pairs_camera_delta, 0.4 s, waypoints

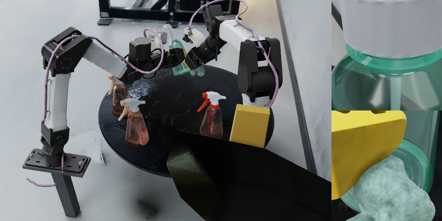R 105 -175 1191, -39 34 85, 71 -48 52, 43. L 46 -212 1231, 76 -36 54, 58 2 -81, 61. Camera 838, 0 -77 -64

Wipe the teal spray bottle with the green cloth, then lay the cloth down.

R: position x=-1 y=+14 z=+7 rotation rx=-1.2 ry=+0.5 rz=+0.2 grip=-5 | L: position x=+2 y=+2 z=+0 rotation rx=-0.2 ry=+0.7 rz=+1.2 grip=-5
